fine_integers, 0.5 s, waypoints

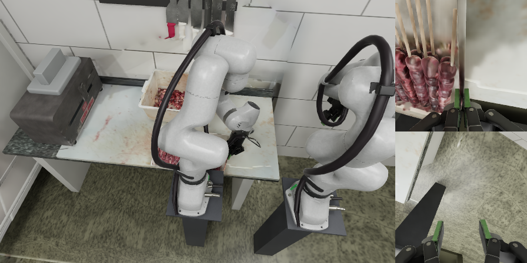R 336 -368 287, -1 0 -100, 49 -87 0, 56. L 218 94 55, -31 25 -92, -2 -97 -26, 8. Camera -441 196 1189, 58 6 -81, 11 -99 1
33639,-36806,28690,30405,7897,-202,5610,21779,9427,5487,-28463,-356,4581,763

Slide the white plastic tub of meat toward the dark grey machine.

33647,-36813,28676,30401,7906,-214,5644,22369,7627,7247,-28453,-875,4164,23
